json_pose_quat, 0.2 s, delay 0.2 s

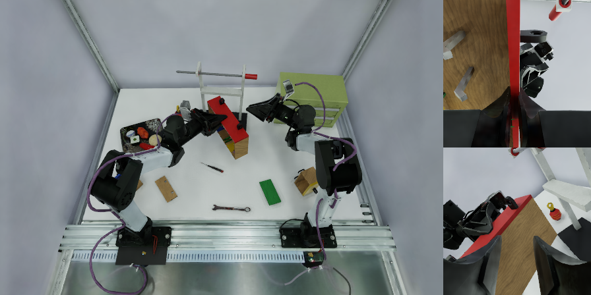R 416 -97 260, 45 87 21, 77 -26 -58, 42. L 380 12 247, 67 -74 2, 2 5 100, 8. Camera -174 2 951, 51 1 -86, 1 -100 -1
{"right": {"position": [0.416, -0.097, 0.260], "rotation": [0.594, -0.611, -0.142, -0.504], "gripper": 0.042}, "left": {"position": [0.380, 0.012, 0.247], "rotation": [0.672, 0.648, 0.266, 0.240], "gripper": 0.008}}

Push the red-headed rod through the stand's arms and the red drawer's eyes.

{"right": {"position": [0.442, -0.109, 0.283], "rotation": [0.627, -0.636, 0.066, -0.444], "gripper": 0.052}, "left": {"position": [0.405, 0.031, 0.261], "rotation": [0.592, 0.589, 0.401, 0.375], "gripper": 0.000}}
